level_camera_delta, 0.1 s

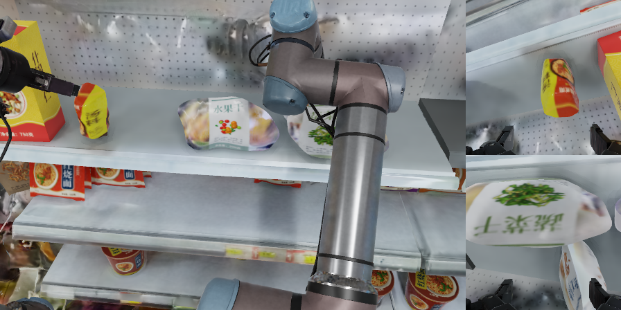R 189 427 842, 30 75 59, -95 23 20, 88. L -363 376 757, 30 59 75, -90 -7 42, 87. Camera 877, 0 59 80, 100 0 0

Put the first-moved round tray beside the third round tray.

R481507517499495499501 L500500500500500500501
